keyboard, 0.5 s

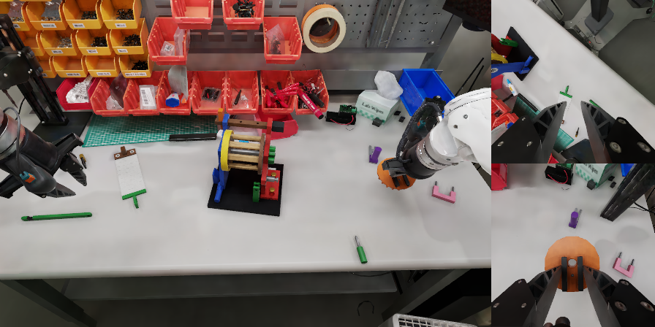R 393 568 474, 6 90 43, 100 -9 4, 34. L -333 454 351, 17 96 21, -74 26 -61, 22. Camera 672, 0 74 67, 100 0 0

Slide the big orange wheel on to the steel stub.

R> a16 r20 s19 i7 q18 l8 x34
